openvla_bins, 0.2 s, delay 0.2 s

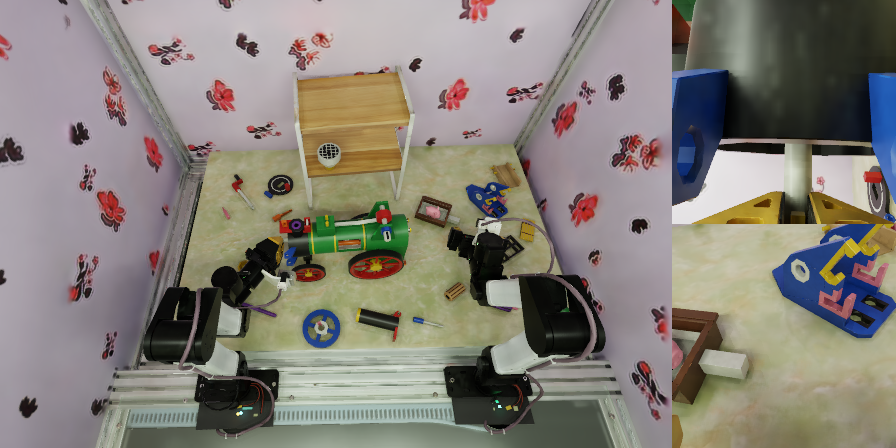R 396 30 1018, 22 -53 82, 97 20 -13, 93. L -147 47 929, 56 -72 42, 2 51 86, 11. Camera 961, -2 -53 -85

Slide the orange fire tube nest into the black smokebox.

128 128 128 128 128 128 255 131 128 128 128 128 128 0
